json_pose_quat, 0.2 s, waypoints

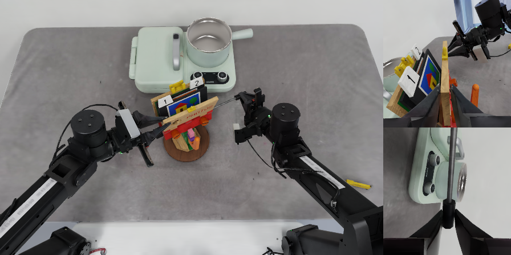R 408 -170 173, 85 39 -35, 30 16 94, 15. L 284 50 259, 49 -84 -26, -87 -45 -20, 10. Camera -12 -12 873, 42 -1 -91, -1 -100 0
{"right": {"position": [0.408, -0.170, 0.173], "rotation": [0.313, 0.435, 0.696, 0.479], "gripper": 0.015}, "left": {"position": [0.284, 0.050, 0.259], "rotation": [0.247, 0.643, -0.464, 0.557], "gripper": 0.010}}

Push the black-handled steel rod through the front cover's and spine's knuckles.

{"right": {"position": [0.404, -0.165, 0.173], "rotation": [0.308, 0.436, 0.693, 0.484], "gripper": 0.012}, "left": {"rotation": [0.247, 0.643, -0.464, 0.558], "gripper": 0.006}}
